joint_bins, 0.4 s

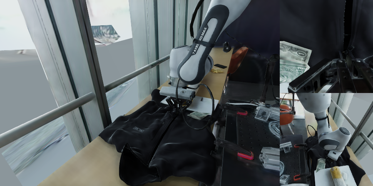R joints -1 38 -2 -121 3 160 82, 552 -37 -19, 0 -1 -100, 100 6 -1, 11. Camera 345 571 404, 54 -73 -42, -82 -56 -8

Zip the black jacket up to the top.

126 129 127 129 130 128 123 0
